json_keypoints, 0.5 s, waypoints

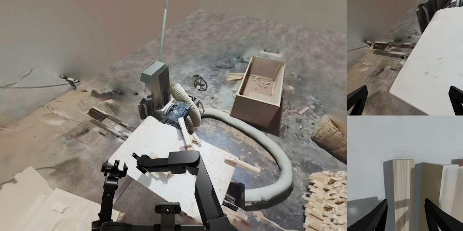R 442 176 33, 25 5 -97, 79 -59 18, 47. L 420 352 134, 94 14 -31, 1 -92 -39, 99. Camera -57 -37 1117, 66 2 -75, 1 -100 -2
{"right": {"points": [412.3, 170.6, 148.8, 416.1, 196.1, 26.9, 468.8, 156.5, 38.6]}, "left": {"points": [307.0, 334.4, 171.6, 420.2, 296.9, 110.7, 419.1, 406.4, 157.7]}}

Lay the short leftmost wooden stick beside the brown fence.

{"right": {"points": [409.1, 169.7, 135.2, 410.6, 195.6, 13.4, 462.6, 155.1, 23.7]}, "left": {"points": [306.9, 334.3, 171.7, 420.0, 297.7, 110.0, 418.6, 407.0, 157.6]}}
